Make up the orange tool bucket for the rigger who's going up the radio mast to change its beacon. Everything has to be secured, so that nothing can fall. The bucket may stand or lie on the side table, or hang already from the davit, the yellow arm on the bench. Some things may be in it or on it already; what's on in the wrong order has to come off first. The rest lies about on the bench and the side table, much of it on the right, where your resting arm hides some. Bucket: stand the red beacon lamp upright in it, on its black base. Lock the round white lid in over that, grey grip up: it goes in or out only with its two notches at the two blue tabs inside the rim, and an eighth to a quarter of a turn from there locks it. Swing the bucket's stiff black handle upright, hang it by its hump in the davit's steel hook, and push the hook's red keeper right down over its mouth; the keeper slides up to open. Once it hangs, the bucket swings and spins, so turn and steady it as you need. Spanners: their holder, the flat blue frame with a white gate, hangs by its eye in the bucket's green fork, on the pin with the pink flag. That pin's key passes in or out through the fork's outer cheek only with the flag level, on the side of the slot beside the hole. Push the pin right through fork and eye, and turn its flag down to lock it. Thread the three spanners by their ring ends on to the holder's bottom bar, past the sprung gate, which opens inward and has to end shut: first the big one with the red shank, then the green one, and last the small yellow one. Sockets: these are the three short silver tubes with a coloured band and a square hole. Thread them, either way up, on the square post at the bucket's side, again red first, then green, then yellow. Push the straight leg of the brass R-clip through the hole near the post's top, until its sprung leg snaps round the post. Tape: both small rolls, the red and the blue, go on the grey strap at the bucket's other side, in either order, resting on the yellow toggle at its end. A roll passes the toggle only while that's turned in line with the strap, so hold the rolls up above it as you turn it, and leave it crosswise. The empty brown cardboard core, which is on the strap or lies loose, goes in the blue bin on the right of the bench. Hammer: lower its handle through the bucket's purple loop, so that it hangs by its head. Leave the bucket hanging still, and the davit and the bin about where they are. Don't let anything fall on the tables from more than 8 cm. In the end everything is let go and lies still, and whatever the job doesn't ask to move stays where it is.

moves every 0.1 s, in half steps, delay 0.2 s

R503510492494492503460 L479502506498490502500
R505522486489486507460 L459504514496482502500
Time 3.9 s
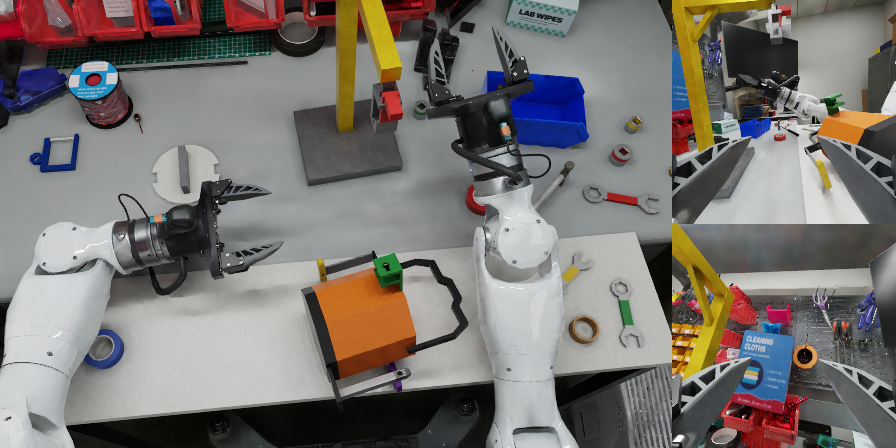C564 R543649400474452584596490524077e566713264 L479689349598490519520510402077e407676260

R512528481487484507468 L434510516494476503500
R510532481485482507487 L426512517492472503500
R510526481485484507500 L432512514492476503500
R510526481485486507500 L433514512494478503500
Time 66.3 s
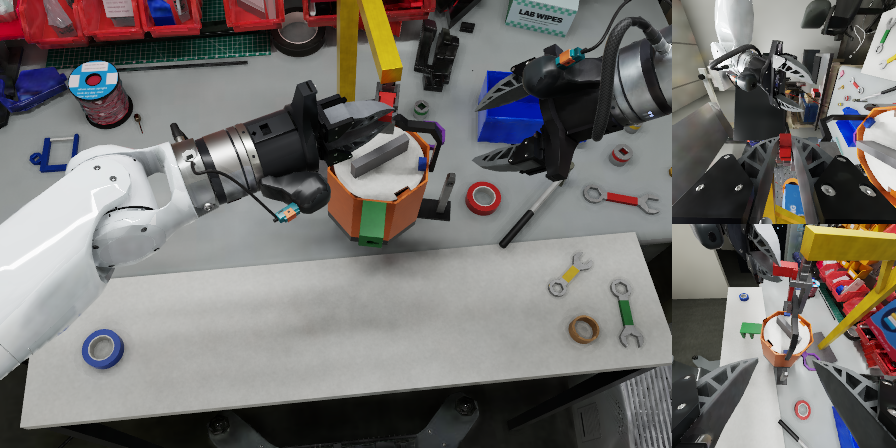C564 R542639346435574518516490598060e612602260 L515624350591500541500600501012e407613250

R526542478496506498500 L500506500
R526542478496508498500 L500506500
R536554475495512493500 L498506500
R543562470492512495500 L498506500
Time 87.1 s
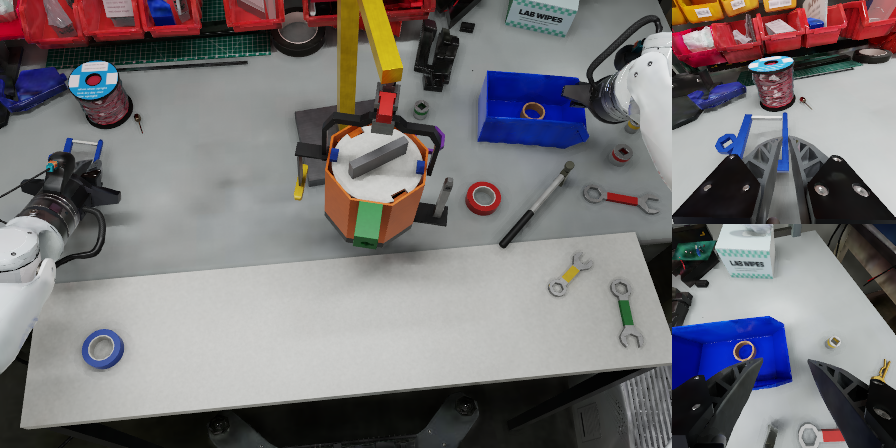C564 R611698404514585551596501473050e609635287 L397712387501547588598517490007e397639250

R536506475498506500500 L515474489513506507494
R528504476498504502500 L515474491513506507494
R543506466498506502500 L529470487517512510494
R564508458496510502500 L536472479517514512494
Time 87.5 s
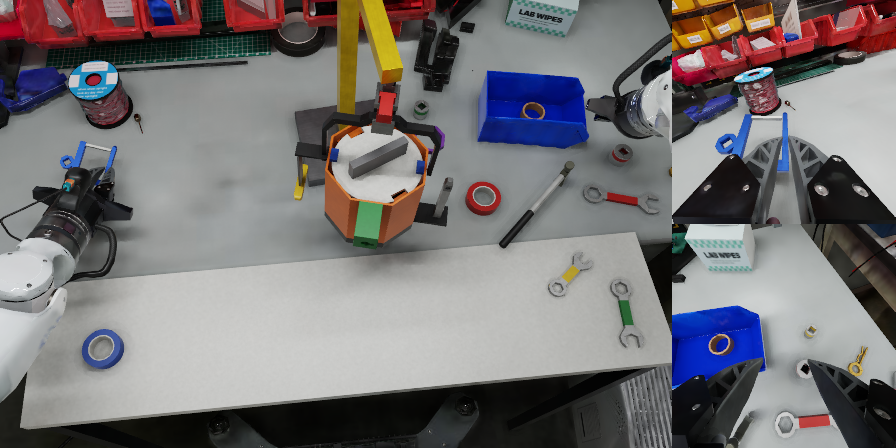C564 R619699398515586549595501469050e614635283 L403711383504541591596524485007e396640245

R534504475498506502500 L515476489511506507494
R532504477498506502500 L517474491514506505494
R543508468498508502500e516492477 L529470487517510510494
R560510459496510502500e521492472 L536476477517512512494
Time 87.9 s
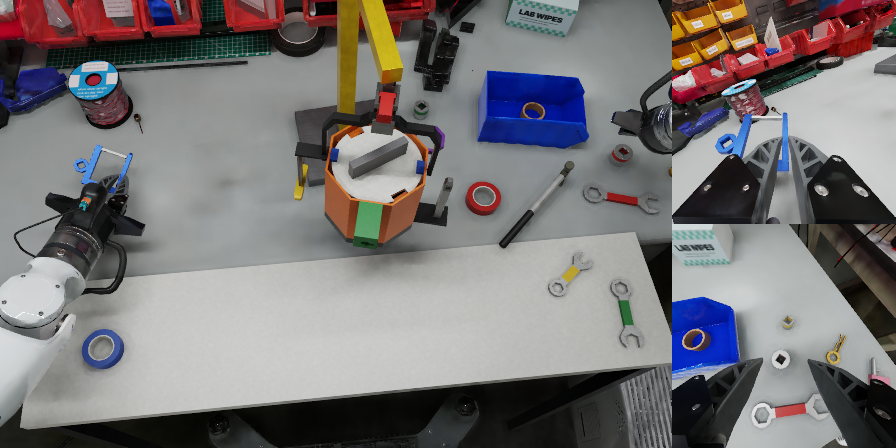C564 R629701392517587546593501463050e618636278 L410709379510534593592532478007e394642241

R537504473 L517474489513506507494e494516475
R534502475498506502500 L517474491513508507494
R545506466498508502500 L528478482515512509494
R560510459496510502500 L534482475515512511494
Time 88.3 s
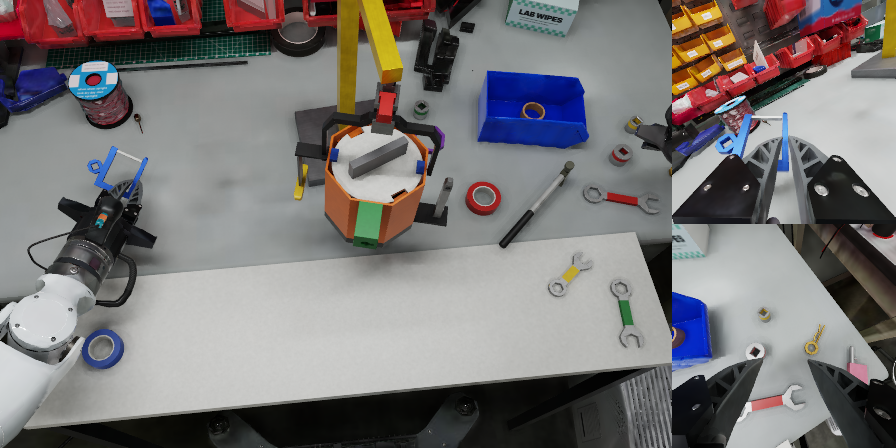C564 R640703384519588543590501457050e622636273 L418707374517527595586542472007e393644236

R534506475 L517480489512506505494
R536502477500506502500 L517478489514508505494
R549506466498508502500 L529474485517512512494
R560510457496510502500 L536480477517512512494
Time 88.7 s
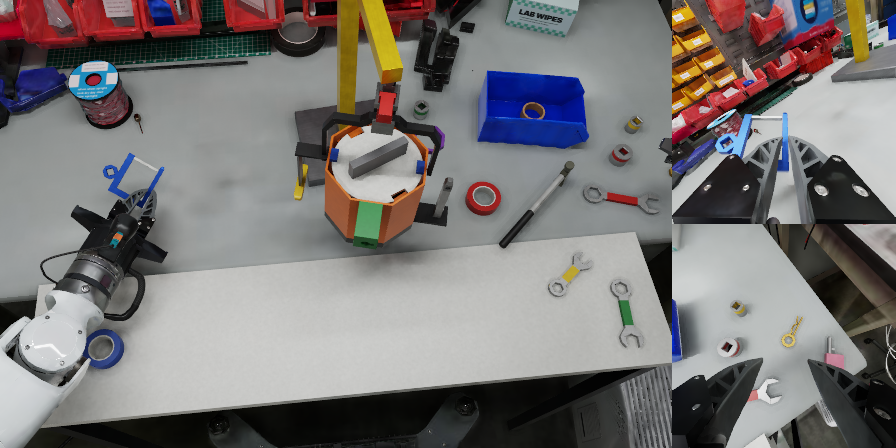C564 R647705378520589540589501454050e624637270 L424706371523521595582549469007e393646233

R536504475498506502500 L519480488512506505494
R538504477498506502500 L519482488512508505494
R547506468498508502500e505494486 L530476483515512509494
R562510457498512502500e508494481 L536478477517514512494
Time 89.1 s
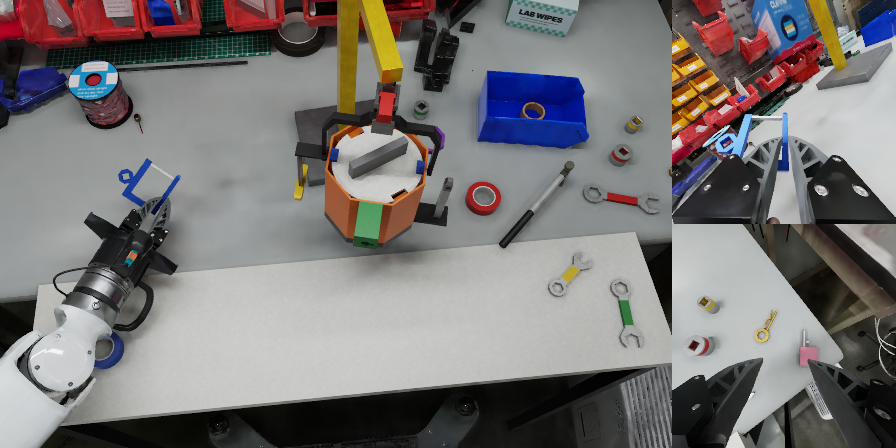C564 R656707372521591537586500449050e626638266 L431705366530516594575557467007e392647231

R541504474498506500500 L519480490511506507494
R515498491 L526482484513510509494
R500496502 L547472474521518514494
R500496502 L532480481515512509494
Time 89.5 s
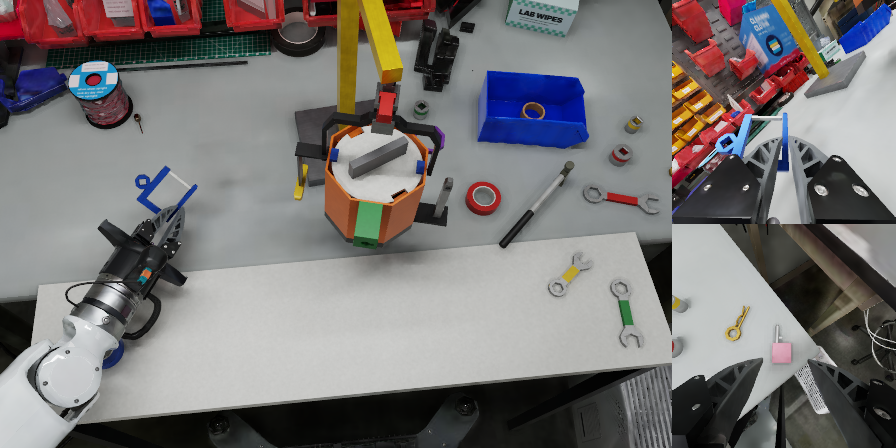C564 R665708366523591534584500445050e627637264 L438703361538511592566566465007e392648229

L534480479515512509494
L547476470521518514494
L536478479515512509494
Re496486504 L534480481515512509494
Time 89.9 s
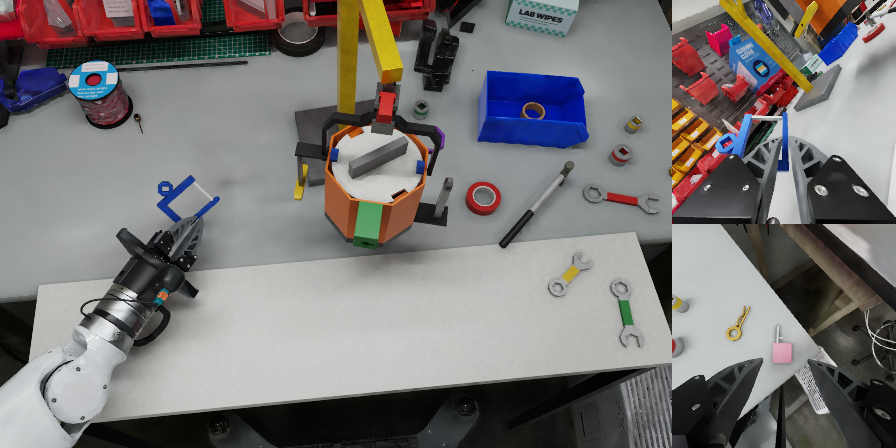C564 R665708366522591534584500445050e627636264 L449701354549505587554577465007e392649228

Re496484504 L549474472521518514494
R504498498 L536482479515512509494
L536480479515514509494
L549478470519518516494
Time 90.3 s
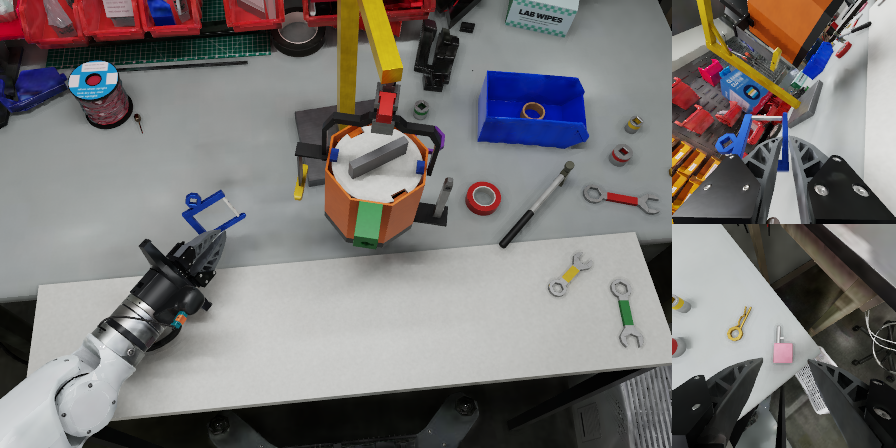C564 R665708366523591534584500446050e627635265 L457700349556501583545584468007e392649227

L538478479515514509494
L536476481517514510494
L549478472521518516494
Re496486504 L538480479515514509494
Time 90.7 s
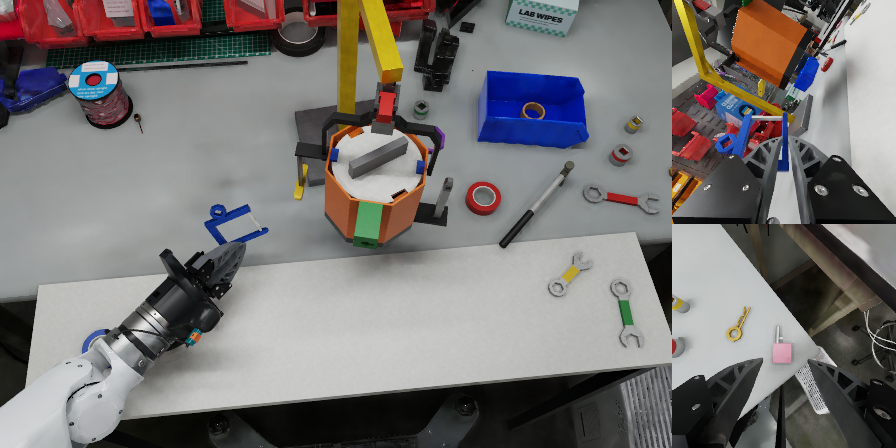C564 R665708366522591534584500445050e626634265 L467698342567499574530592474007e392649227

Re494484503 L538478479515514509494
R504498496 L551478470519518516494
L538476481515514509494
L538474481515514509494
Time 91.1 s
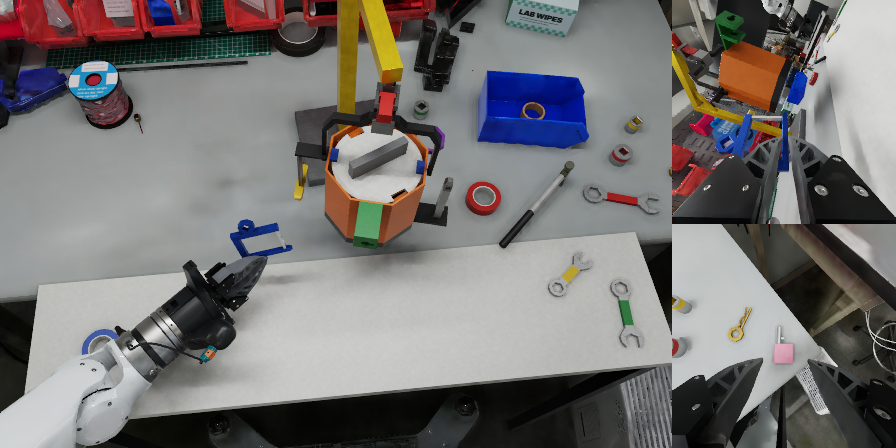C564 R664708366522591535584500445050e626633265 L477697336575500566518596480007e392649228

L553476471521520516494
L540476479517514510494
Re494486503 L540476483515514509494
Re493484505 L554478475519518514494
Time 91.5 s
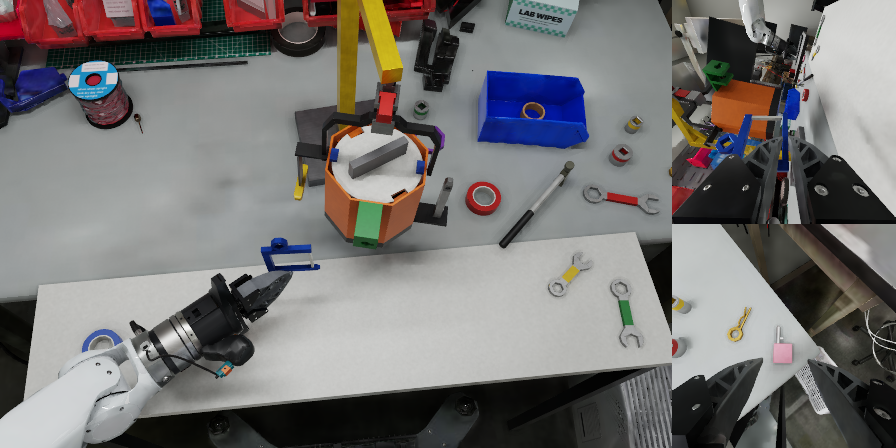C564 R664708366522591535584500445050e626632265 L484695331581500558509599488007e392648229

R504498498 L546478480515516511494
L545480492509510507494e502500518
L546480500510508505494e502498526
L547492490506508503494
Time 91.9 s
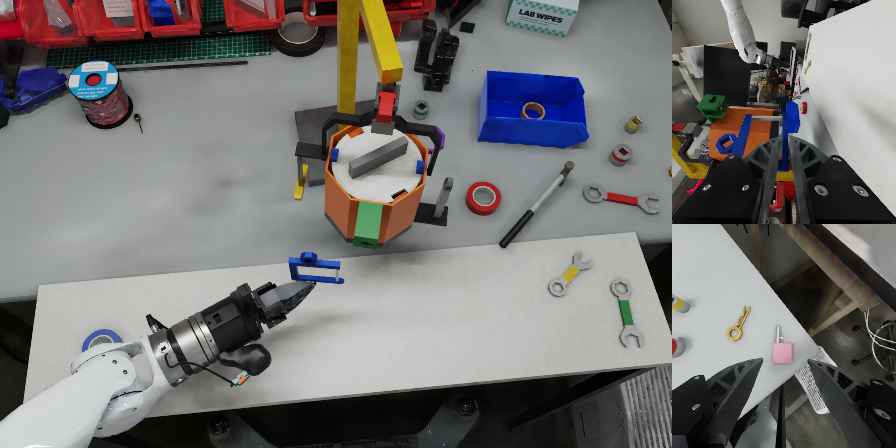C564 R664708366522591534584500445050e625631265 L495692328586502550499600498007e393647233

L533494495504506502494
L528488501
Re493486505 L523488508
Re491482505 L524490504
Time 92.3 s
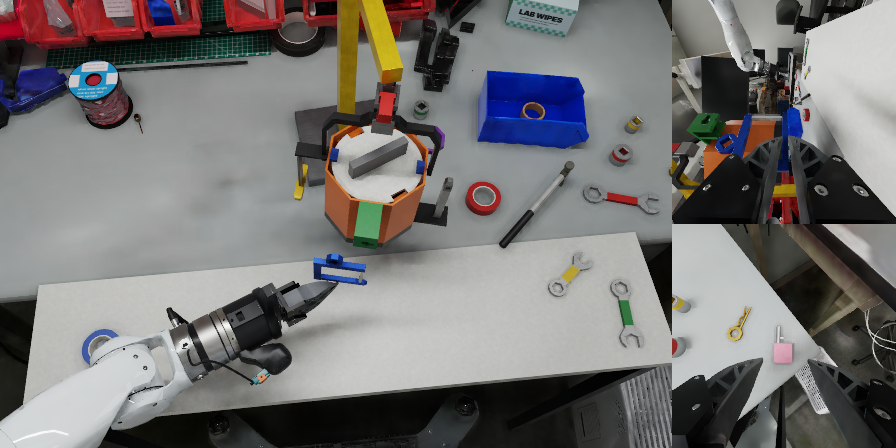C564 R664708366522591535584501446050e625630266 L501692327588503548497600499007e393646237

R506500497 L520490504
R504502496 L518488504
L516488505
L516488505
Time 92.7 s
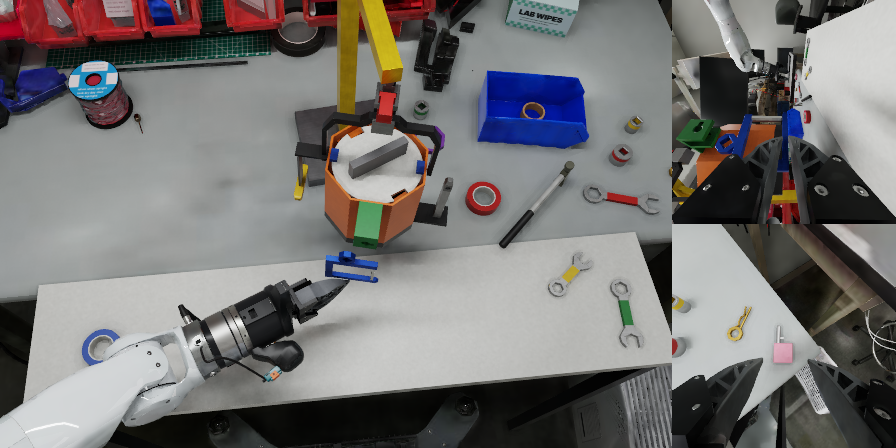C564 R664708366522591534584500445050e624629266 L504692327588503548497600499007e394645240

L514490505
Re493490505 L508490505
Re493488505 L504490502
L502488504
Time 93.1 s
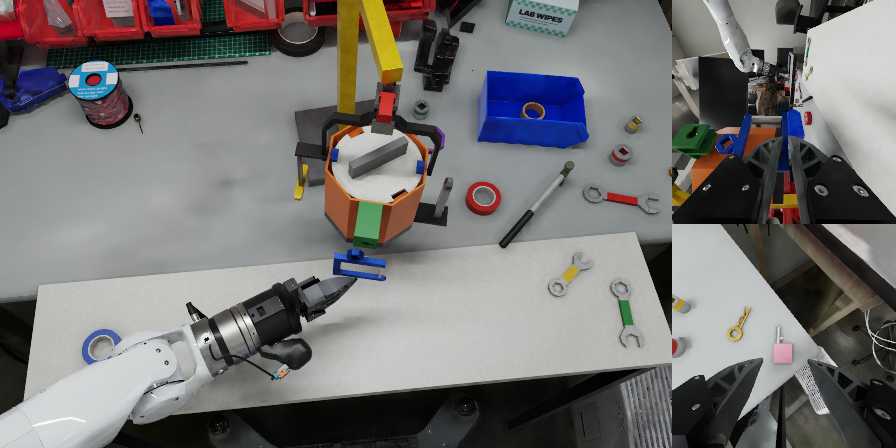C564 R664708366522591535584501445050e624628266 L507692328588503547497600499007e394645242

L500488504
L500488504
L500488504
L500488504
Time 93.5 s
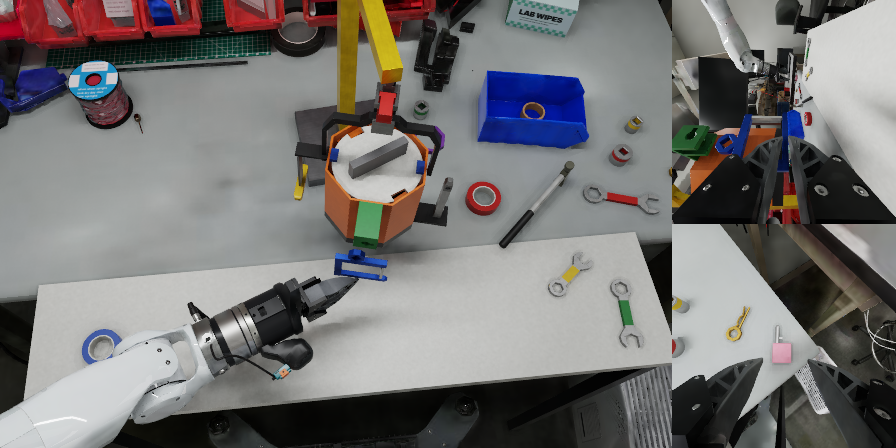C564 R665708366522591534584500445050e623627266 L507692328588503547497600499007e394645243

L500490504
L500492504
L500494502
L500494502
L500494502
L500494502
L500494502
L500494502
L500496502
hold
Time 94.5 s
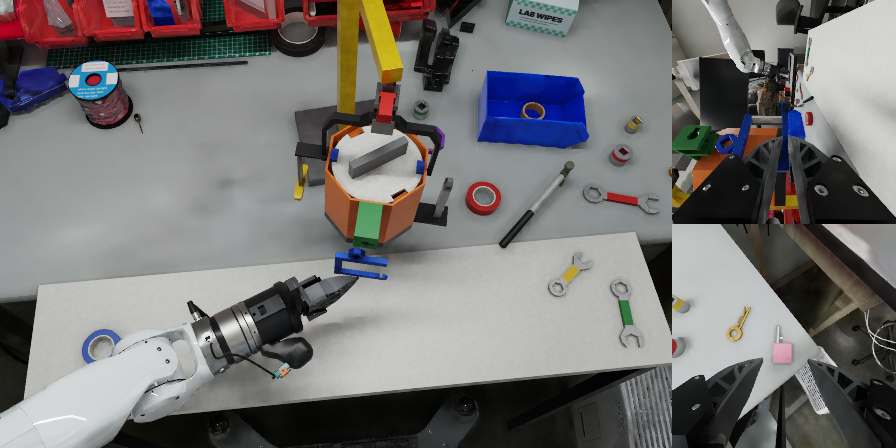C564 R665708366522591534584500445050e623627267 L507691328588503547497600499007e394645243

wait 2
R501520506
R503536510
R505542507
R505534507
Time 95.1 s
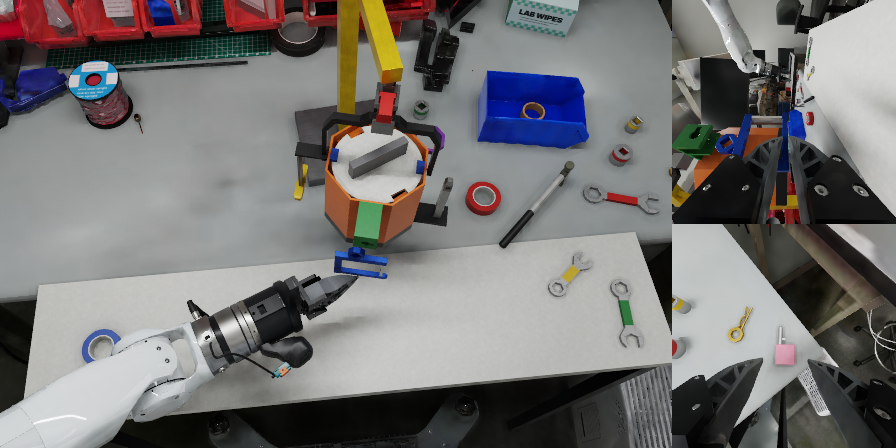C564 R664712368522591535584501446050e623628268 L507691328588502547497600500007e394645243

R506524505
R504520500
R504516498
R502516500
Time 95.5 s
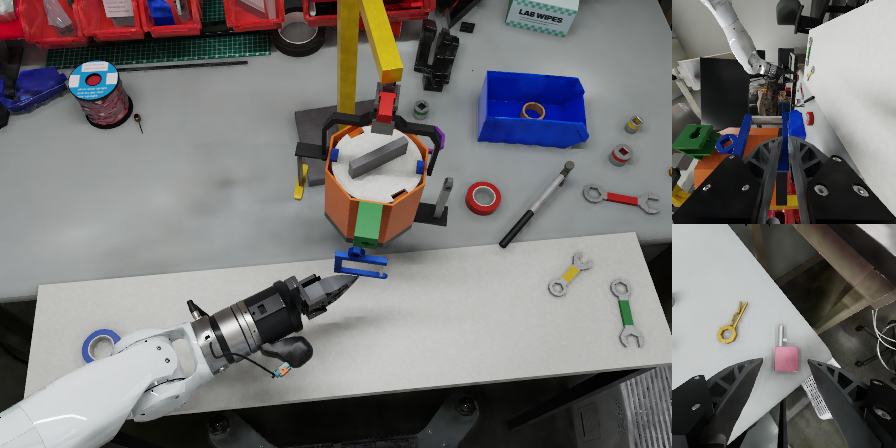C564 R665717369522591535584500445050e622630271 L507691328588502547497600500007e394645243

R502516500e493498509
R502516498e493496509
R507516495
R504508496
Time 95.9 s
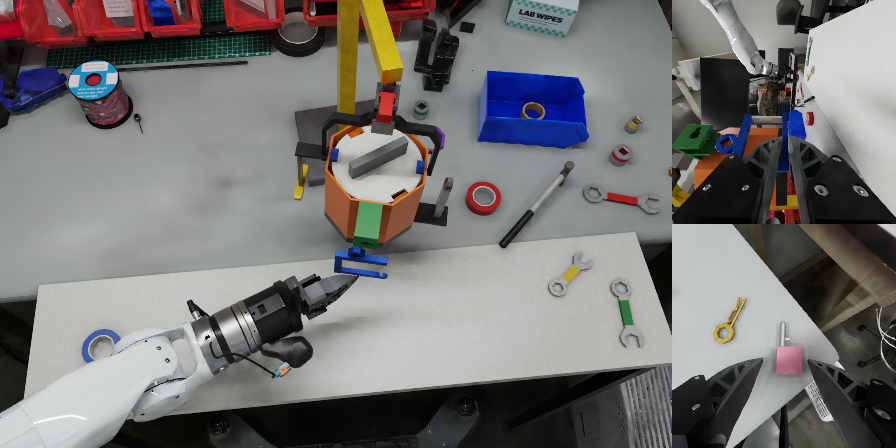C564 R664720369522591535584501446050e621630272 L507691328588502547497600500007e394645243

R502504498
hold
hold
hold
